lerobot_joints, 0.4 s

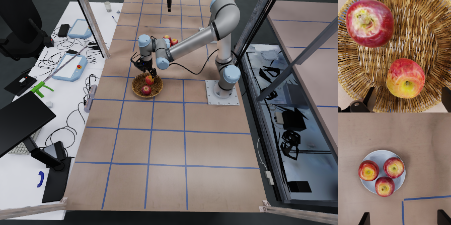R joints 92 -93 95 -90 -91 5, 451 -225 327, -5 -1 -100, -5 -100 1, 88. L joints -84 -110 -100 -59 89 -44, 597 307 109, 0 0 -100, 77 -64 0, 88. Camera 452 1122 1017, -2 -47 -88, -100 -2 3
{"right_j1.pos": 92.0, "right_j2.pos": -93.3, "right_j3.pos": 94.8, "right_j4.pos": -89.6, "right_j5.pos": -91.0, "right_j6.pos": 4.9, "right_grip.pos": 100, "left_j1.pos": -83.7, "left_j2.pos": -110.5, "left_j3.pos": -100.1, "left_j4.pos": -58.8, "left_j5.pos": 89.5, "left_j6.pos": -44.3, "left_grip.pos": 100}

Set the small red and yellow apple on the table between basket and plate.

{"right_j1.pos": 92.0, "right_j2.pos": -93.3, "right_j3.pos": 94.8, "right_j4.pos": -89.6, "right_j5.pos": -91.0, "right_j6.pos": 4.9, "right_grip.pos": 100, "left_j1.pos": -83.8, "left_j2.pos": -115.1, "left_j3.pos": -103.7, "left_j4.pos": -50.7, "left_j5.pos": 89.5, "left_j6.pos": -44.4, "left_grip.pos": 100}
